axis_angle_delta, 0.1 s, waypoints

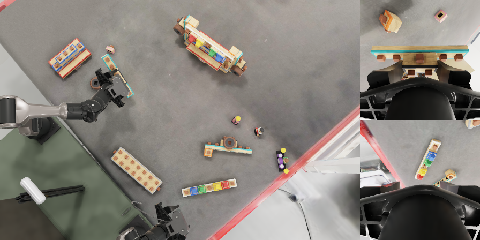R 197 -348 213, 55 -12 -83, 23 97 1, 71. L 366 194 150, 68 31 -66, 14 84 53, 63. Camera 304 -226 1498, 10 10 -99, 74 -68 0

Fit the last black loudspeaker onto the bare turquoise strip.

right position: 0.0 0.1 0.0; rotation: -0.41 0.20 0.89 0.3; gripper: 7.2
left position: -2.2 -0.8 0.7; rotation: 0.68 0.13 -0.72 18.5; gripper: 5.0
